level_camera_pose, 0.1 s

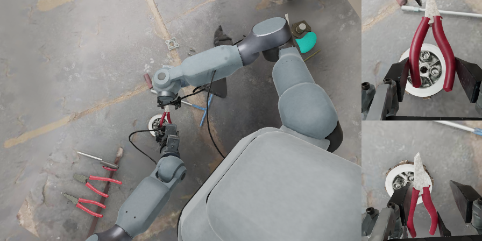R -46 1188 262, 0 100 -8, 100 -1 -4, 48. L -64 1208 189, -11 76 64, 98 20 -7, 53. Camera 1332, 0 98 17, 100 0 0
R488797315500600492600499496048 L484802297489576564598520493053

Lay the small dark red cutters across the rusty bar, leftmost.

R490793321500600493600500499048 L481803292486576564598519498012
